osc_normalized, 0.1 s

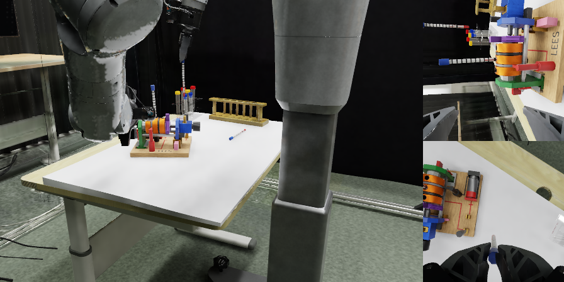R 461 -310 268, 21 14 -97, 53 -85 -1, 9. L 433 7 153, 39 -88 -26, -12 23 -97, 59. Camera -139 736 389, 41 -85 -32, -90 -43 0

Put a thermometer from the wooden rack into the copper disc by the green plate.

[0.011, 0.038, -0.006, 0.012, 0.005, -0.017, 0.93, 0.000, 0.000, 0.000, 0.000, 0.000, 0.000, -0.53]
